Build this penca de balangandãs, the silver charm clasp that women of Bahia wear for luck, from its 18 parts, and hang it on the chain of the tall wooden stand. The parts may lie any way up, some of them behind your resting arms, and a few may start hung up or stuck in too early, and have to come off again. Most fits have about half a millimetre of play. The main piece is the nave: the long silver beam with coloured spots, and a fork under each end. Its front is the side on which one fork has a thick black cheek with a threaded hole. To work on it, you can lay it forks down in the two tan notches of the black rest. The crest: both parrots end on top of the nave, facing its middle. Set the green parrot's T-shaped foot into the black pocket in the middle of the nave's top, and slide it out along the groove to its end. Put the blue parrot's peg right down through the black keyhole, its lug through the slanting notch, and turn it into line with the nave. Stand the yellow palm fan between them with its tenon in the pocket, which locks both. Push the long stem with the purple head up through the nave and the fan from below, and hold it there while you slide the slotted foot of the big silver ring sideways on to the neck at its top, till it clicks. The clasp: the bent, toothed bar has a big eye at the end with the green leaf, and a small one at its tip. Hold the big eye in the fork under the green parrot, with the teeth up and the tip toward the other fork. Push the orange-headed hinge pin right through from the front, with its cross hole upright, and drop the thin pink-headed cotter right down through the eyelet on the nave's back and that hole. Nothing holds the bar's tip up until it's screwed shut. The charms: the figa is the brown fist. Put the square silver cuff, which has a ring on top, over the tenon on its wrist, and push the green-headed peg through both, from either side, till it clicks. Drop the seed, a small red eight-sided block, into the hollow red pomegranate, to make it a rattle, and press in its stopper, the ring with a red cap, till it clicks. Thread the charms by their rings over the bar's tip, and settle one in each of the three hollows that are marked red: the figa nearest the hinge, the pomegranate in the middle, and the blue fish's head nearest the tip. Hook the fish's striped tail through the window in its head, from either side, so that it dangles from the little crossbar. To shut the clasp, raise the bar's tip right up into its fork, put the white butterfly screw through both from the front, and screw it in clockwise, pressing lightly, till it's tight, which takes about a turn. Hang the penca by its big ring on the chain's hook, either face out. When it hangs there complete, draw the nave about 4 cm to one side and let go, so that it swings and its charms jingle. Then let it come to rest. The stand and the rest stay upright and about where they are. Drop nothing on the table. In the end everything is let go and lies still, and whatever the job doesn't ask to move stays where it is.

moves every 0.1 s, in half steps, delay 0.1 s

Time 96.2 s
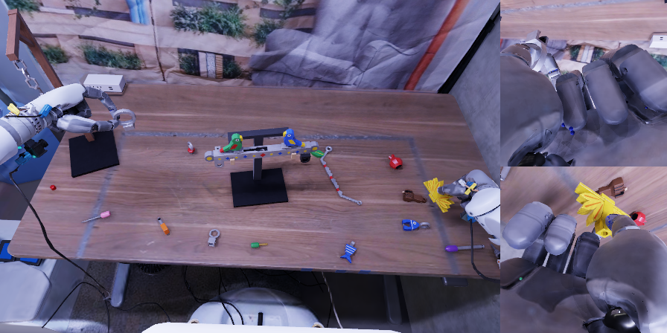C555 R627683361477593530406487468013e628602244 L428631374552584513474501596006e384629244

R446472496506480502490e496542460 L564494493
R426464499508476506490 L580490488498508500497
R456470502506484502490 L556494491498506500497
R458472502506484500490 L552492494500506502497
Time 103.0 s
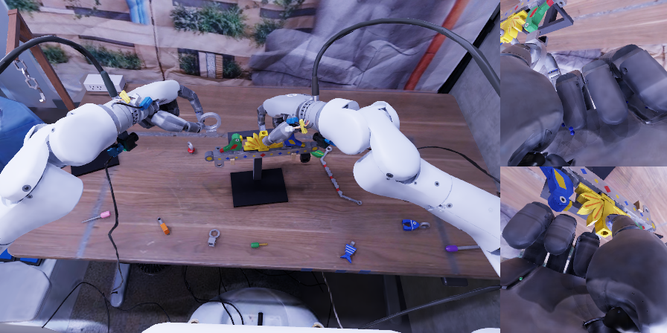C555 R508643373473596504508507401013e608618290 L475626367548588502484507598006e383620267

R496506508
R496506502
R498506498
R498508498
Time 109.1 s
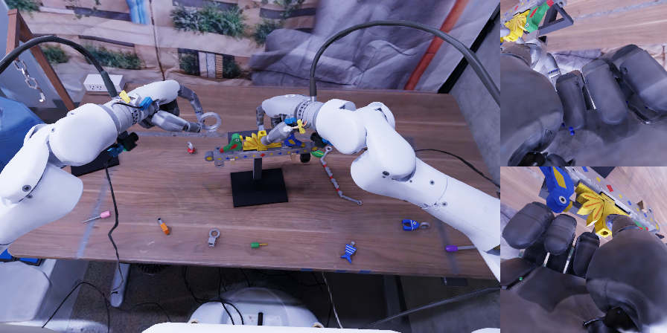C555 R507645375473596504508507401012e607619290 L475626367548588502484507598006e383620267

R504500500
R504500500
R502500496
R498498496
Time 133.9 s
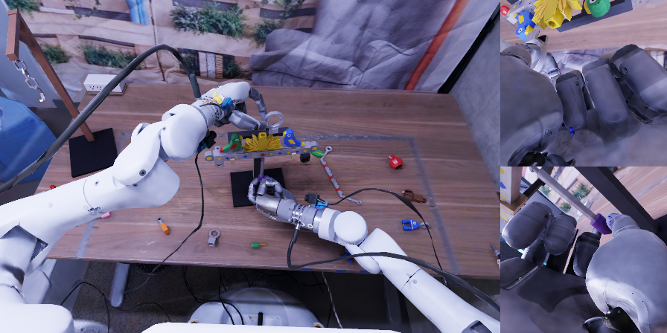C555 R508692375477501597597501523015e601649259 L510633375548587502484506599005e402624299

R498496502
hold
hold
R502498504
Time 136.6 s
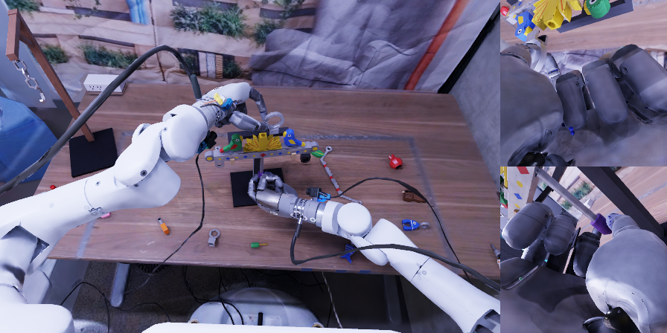C555 R508687375474503597597499526014e605644263 L510634375548587502484506599005e402624299

hold
hold
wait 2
R500486500
R500474500
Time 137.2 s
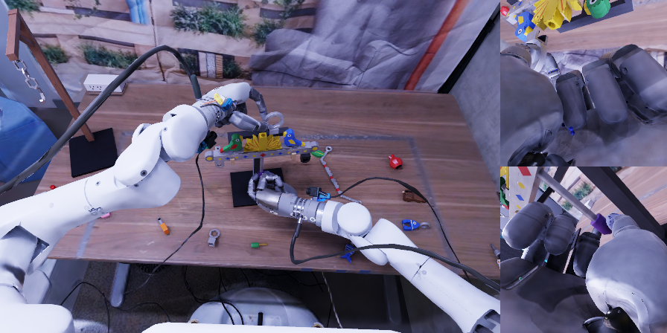C555 R508686375474503597597500526014e606643263 L510634375548587502484506599005e402624299

R502468500
R502466500500498500490
R502466500
R502466500
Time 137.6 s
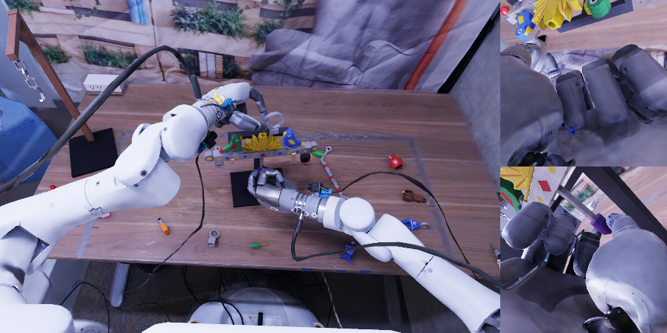C555 R508680375474503596596500526014e608641263 L510634375548587502484506599005e402624299

R502468500500498498490
R502468500
R502464500
R502466500500498500490
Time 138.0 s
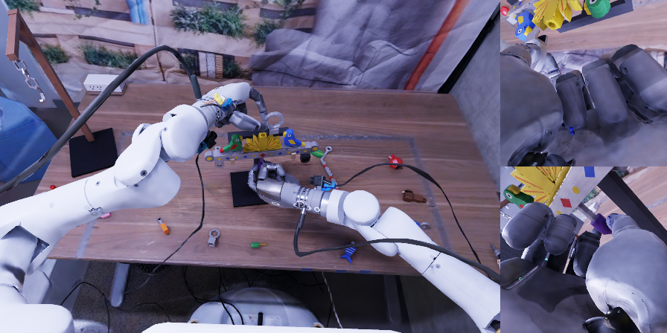C555 R508674375473504596596500527014e610639263 L510634375548587502484506599005e402624299

R500466500
R500466500502496498490
R502480500
R500492500
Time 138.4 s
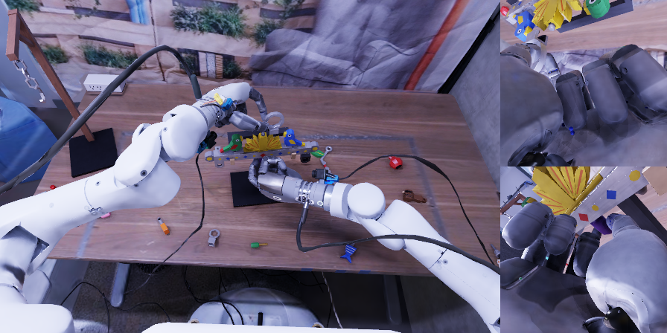C555 R508668375472503596596499528014e611637264 L510634375548587502484506599005e402624299

hold
hold
L500502500502504502497
L498504500502506504497
L490510500
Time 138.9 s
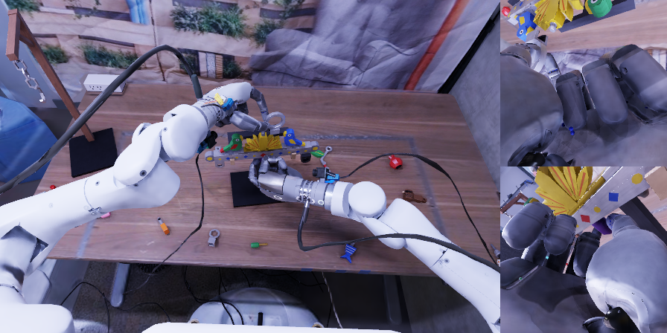C555 R508667375471503596596499529014e612636264 L510634375548588502486505599005e401624298

L490510500
L492510500
L494508500
L498506500
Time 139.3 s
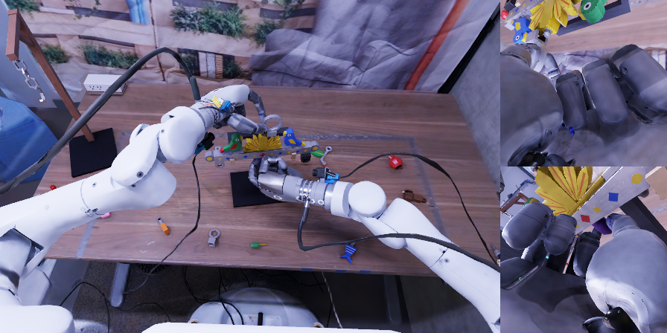C555 R508667375471503596596499529014e612636264 L509636375547588502487505599005e400624297

hold
L498502500
L496502498
L496502498
L496502498
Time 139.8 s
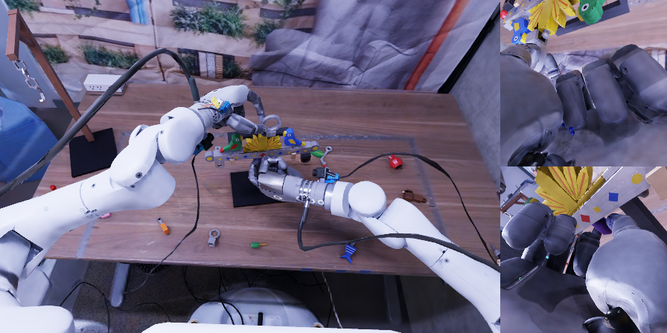C555 R508667375471503596596499529014e612636264 L508636375547588502487505599005e400624296

L496502496
L496502496
L492502496
L488502497
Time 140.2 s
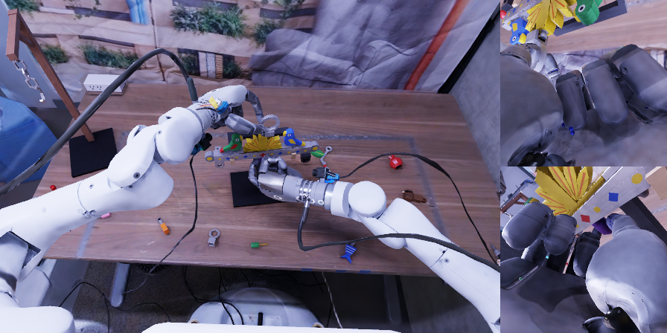C555 R508667375471503596596499529014e612636264 L507636375547588502487505599005e399624295

L488502497
L488502497
L488502495
L490502496
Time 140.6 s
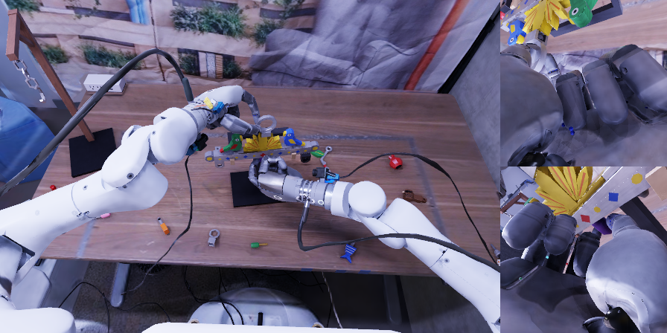C555 R508667375471503596596499529014e612636264 L505636375547588502487505599005e397624294

L492502498
L494502498
L496502498
L498502498
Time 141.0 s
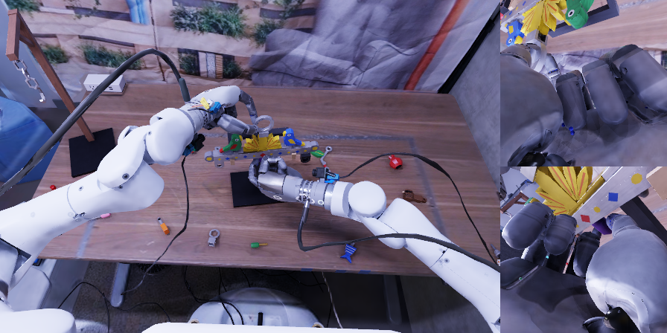C555 R508667375471503596596499529014e612636264 L504636375547588502487505599005e396624292

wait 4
R502498500500502500514
R502498500500502500505
hold
R502508500
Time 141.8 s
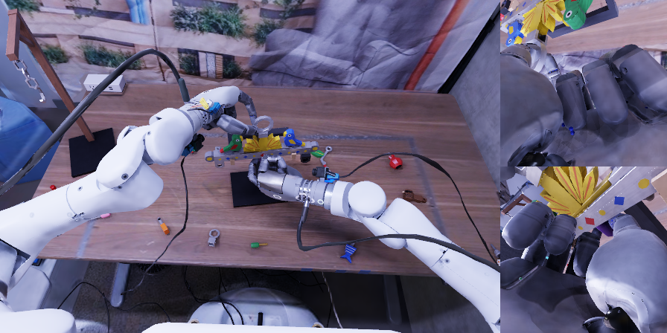C555 R508666375471502596596499529018e612636264 L504636374547588502487505599005e396624292

R502510500
R502508500
R502506500
R502504498498500500506
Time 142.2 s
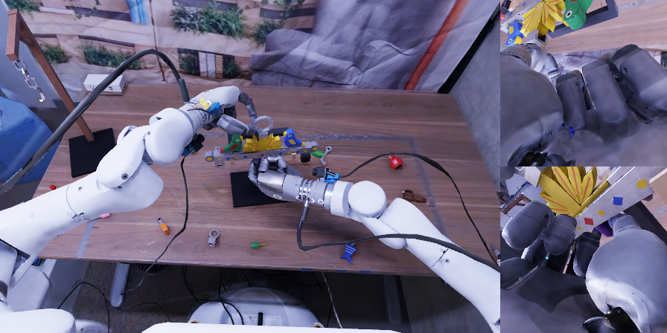C555 R508666375472503596596499528018e612636264 L504636374547588502487505599005e396624292

R502500498498500500506
R502498498500500500508
R502494498500500500506
R501494484
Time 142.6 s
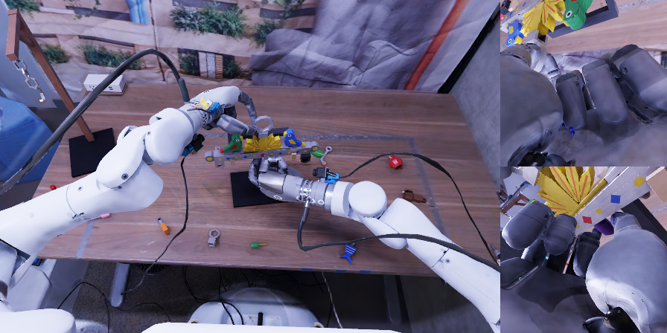C555 R508667375472504596596499528024e612636264 L504636374547588502487505599005e396624292

R501494472
R498496448
R497494432
R496496448
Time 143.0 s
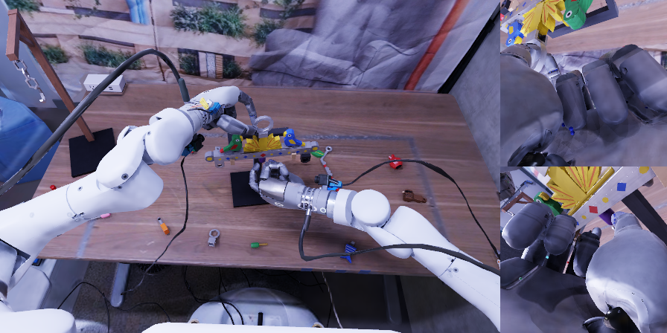C555 R509666368472504596596499528025e615634260 L504636374547588502487505599005e396624292

R497498476 L500500500500500500514
R500496496 L500500500500500500505
R500494500
R500494500
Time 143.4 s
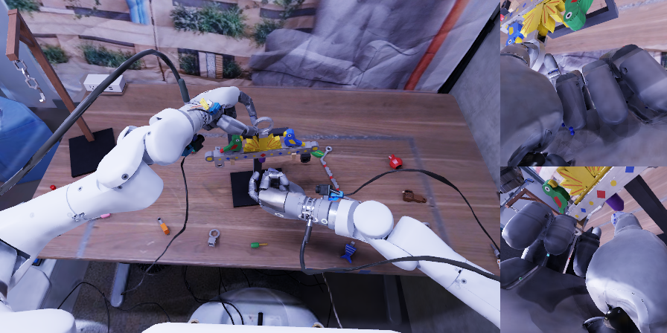C555 R508666363472504596596499528025e617632257 L504636374547588502487505599009e396624292

R500494500
R498496500
hold
L496498500500500500510
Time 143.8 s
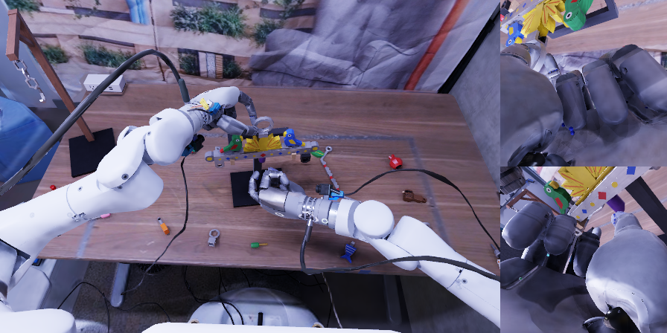C555 R508666363472504596596499528025e617632257 L504636374547588502487505599007e396624292

L494498498500500500510
L492498498502500500513
L494498496502500500509
L488484503500500500505
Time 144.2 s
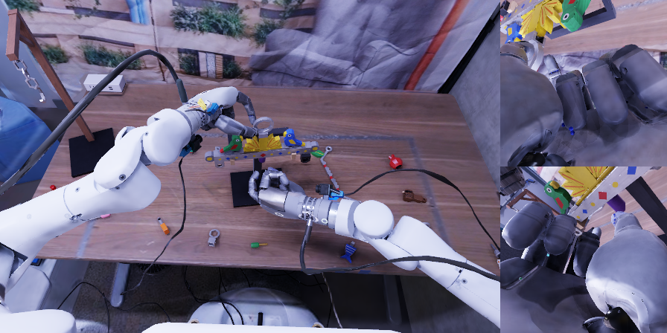C555 R508666363472504596596499528025e617632257 L503636374547588502487505599019e395623291

L482470509
L463454518504502502500
L445450521506502506500
L451464520504500506500
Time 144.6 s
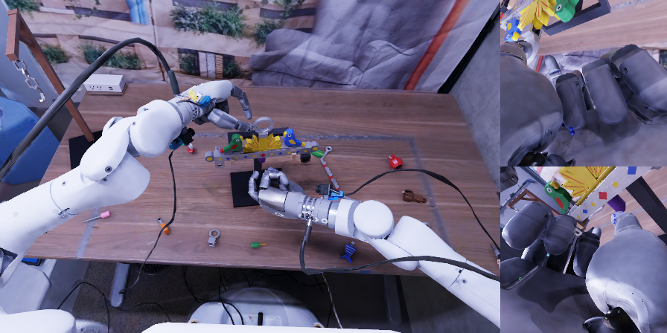C555 R508666363472504596596500528025e617632257 L498631375546589501489505599021e392620290

L447494512505502512500
L438516503507508516500
L424526503507508520500
L442522505503504514500
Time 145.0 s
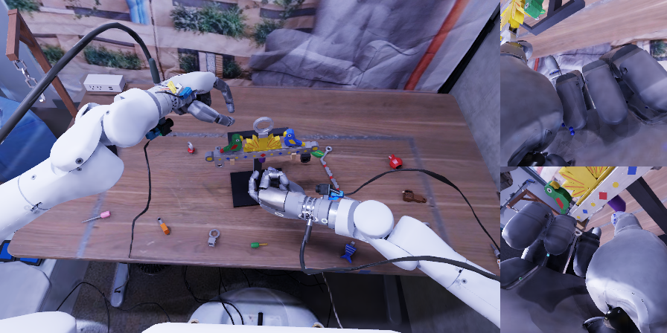C555 R508666363472504596596500528025e617632257 L490629376540592502492501600021e387615285

L444522505503504514500
L436524501505506518500
L422530504507506522500
L444524503505504516500e488498464
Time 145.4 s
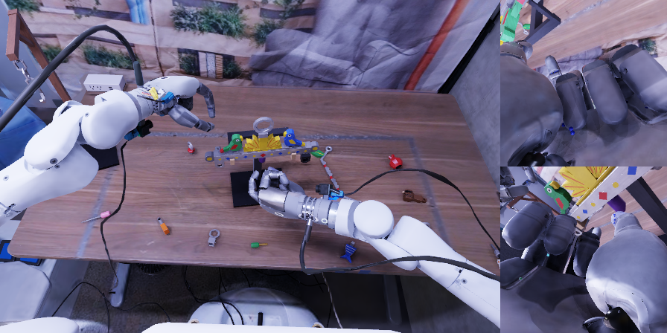C555 R508666363472504596596500528025e617632257 L478634376530595503497497600021e381608276

L444526501505504514500e492508466
L442528499505508514500
L426534501505508520500
L444526503503504516500e495500474
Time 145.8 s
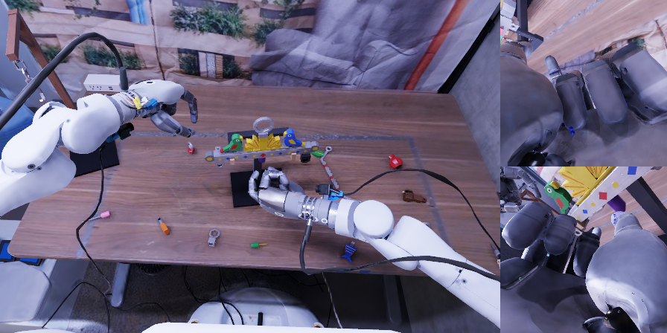C555 R508666363472504596596499528025e617632257 L465639377518598507504492600021e379606268

L446528500503504514500e499516474
L444530499505508514500
L430536499505508518500
L446528500503504514500e501528480
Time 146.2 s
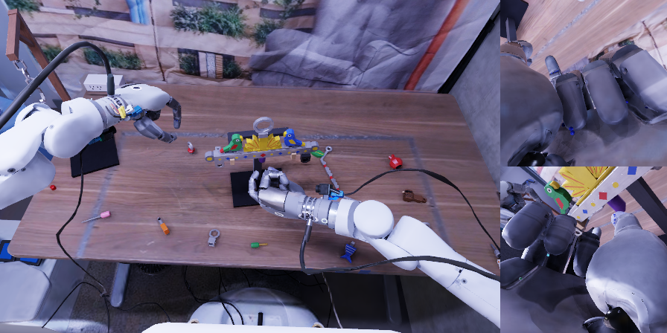C555 R508666363472504596596499528025e617632257 L454644377507599510510490599021e378605263

L448530500503504514505e505546482
L448528500507508512505
L434532501507508516500
L450526498503504512500e505536486
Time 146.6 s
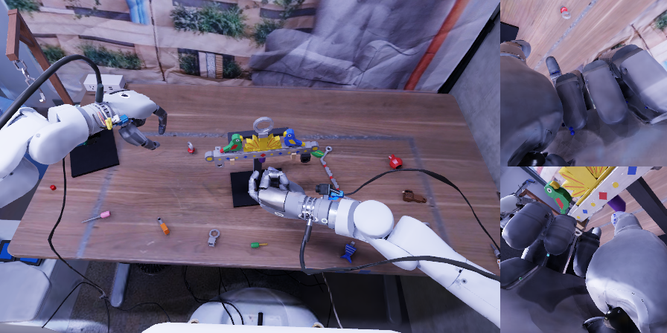C555 R508666363472504596596499528025e617632257 L443650377497599513516487598025e378610259

L450528498503504512500e509546488
L448526502507508512500
L434530505507508516500
L450526500503504512500e506524492
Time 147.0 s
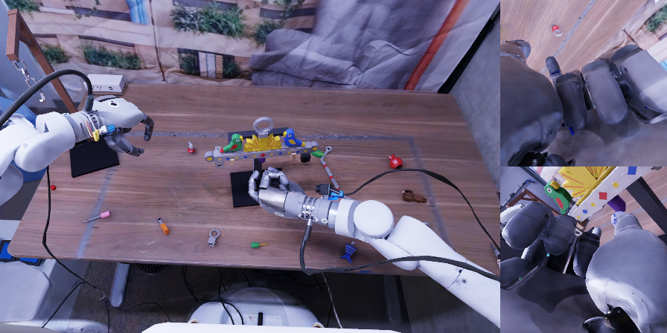C555 R508666363472504596596499528025e617632257 L433656377488598517523486596025e379615257

L450528500503504514500e508530492
L446528502507506514500
L434530505509508516500
L452526500505504512500
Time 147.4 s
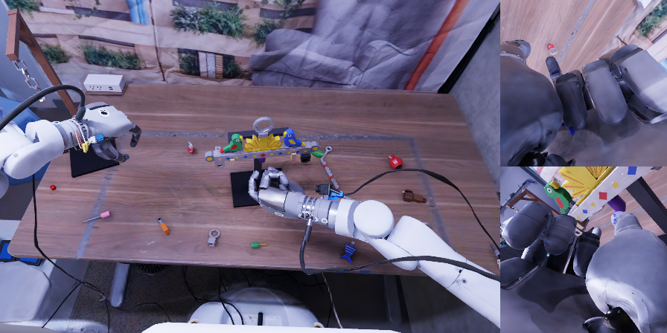C555 R508666363472504596596499528025e617632257 L422662377478595521529486595025e379617255

L452528498503504512500
L446532498505508516500e504514496
L432540499505508518500e506518496
L456524502504504510500
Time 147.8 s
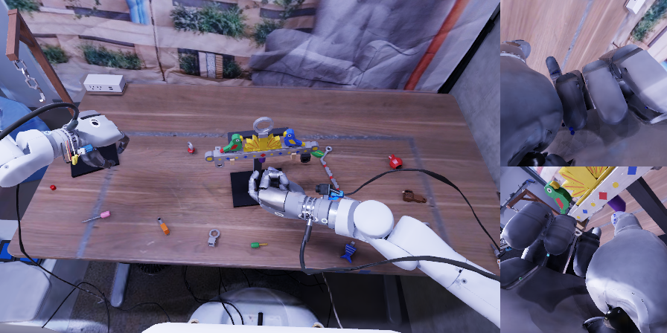C555 R508666363472504596596499528025e617632257 L411669376469592525535486593025e379618254

L456522504504504510505
L446530502505508514505
L434542497505508518500
L454532496503504512500e504510496
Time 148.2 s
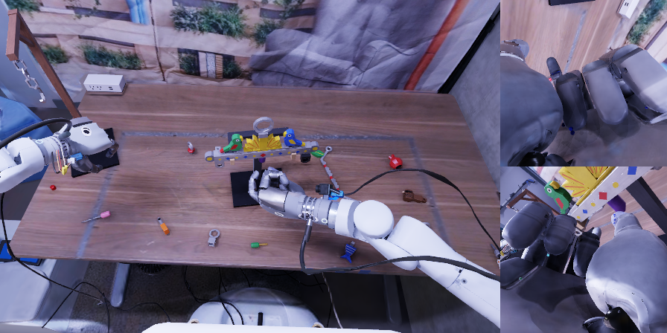C555 R508666363472504596596500528025e617632257 L401674377462587531541486590029e380619253

L456532496503504512500e504512498
L448532502505506514500
L438538501505508516500
L458532498503506512500
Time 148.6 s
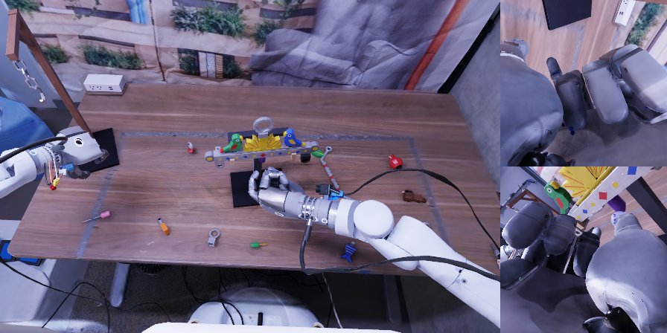C555 R508666363472504596596500528025e617632257 L391681377455582535546488588029e380620253

L458534496503504512500
L448540498505506514500
L438548495503508516500
L458536496503504512500
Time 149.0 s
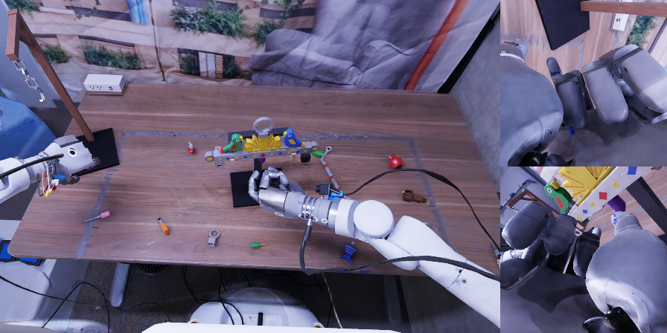C555 R508666363472504596596500528025e617632257 L381688377449576540551489585029e380619253

L458532498503504512500e506514502
L450538500505508514500e506516504
L442548499505506514500
L460532500502504510500
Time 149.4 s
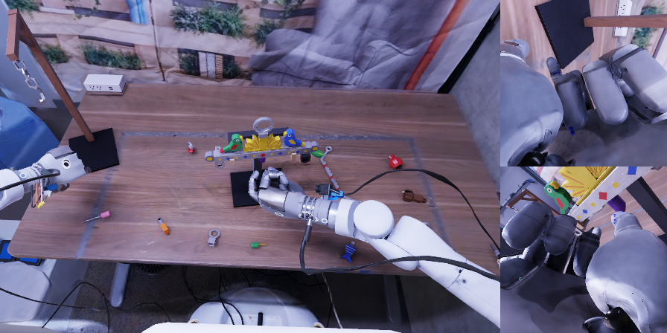C555 R508666363472504596596500528025e617632257 L372694377444570544556492583029e380621253

L460534500503504512500
L450538502505508514500
L444546499505506514500
L460536500502504510500
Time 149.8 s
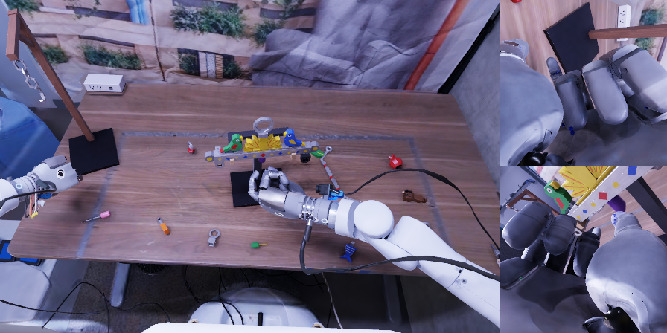C555 R508666363472504596596499528025e617632257 L361703377439563549560496580029e381622256

L470528505502502508500
L472522511502502506500
L474520511502502504500
L480516511
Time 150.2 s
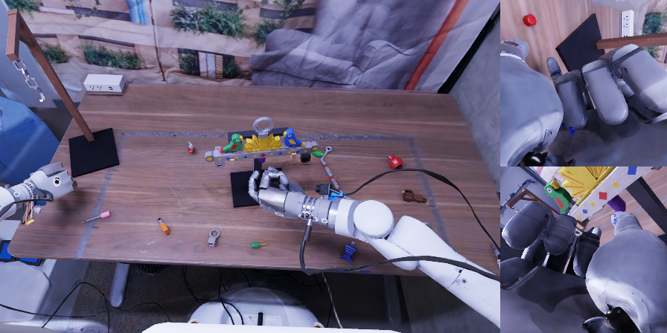C555 R508666363472504596596500528025e617632257 L354709377437558551562498578029e383625259

L484512511502502502500
L486510509
L488508507502500502500
L490508506502500504500
